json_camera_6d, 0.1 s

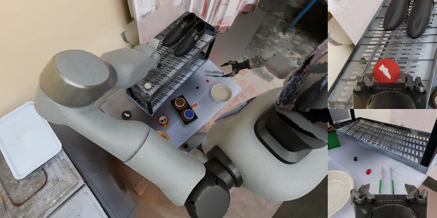R 420 -277 1206, -81 14 56, 8 -94 34, 86. L -59 -246 891, 3 -21 98, 93 38 5, 67. Camera 1091, 0 -34 -94
{"right": {"position": [0.420, -0.277, 1.206], "rotation": [-0.575, -0.323, -0.752, 0.080, -0.937, 0.341], "gripper": 0.086}, "left": {"position": [-0.059, -0.246, 0.891], "rotation": [0.378, -0.903, -0.202, 0.925, 0.376, 0.050], "gripper": 0.067}}

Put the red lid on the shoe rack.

{"right": {"position": [0.420, -0.277, 1.206], "rotation": [-0.575, -0.323, -0.752, 0.080, -0.937, 0.341], "gripper": 0.086}, "left": {"position": [-0.058, -0.248, 0.892], "rotation": [0.379, -0.903, -0.203, 0.925, 0.377, 0.047], "gripper": 0.056}}
